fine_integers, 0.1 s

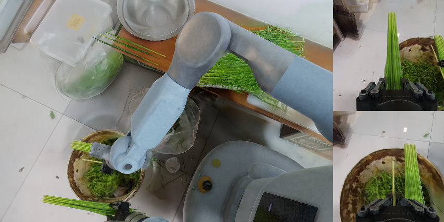R 535 81 98, 38 23 -90, 23 -96 -15, 6. L 431 205 160, 55 16 -82, 27 -96 -1, 31. Camera 311 8 1010, 10 -22 -97, -91 -42 0
53510,8118,9820,-28639,-2945,-6102,588,43088,20486,15952,-28925,-3888,-9028,3058

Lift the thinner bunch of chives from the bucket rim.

53536,9205,9726,-28590,-2880,-6073,112,43072,20495,15939,-28943,-3916,-9024,2160
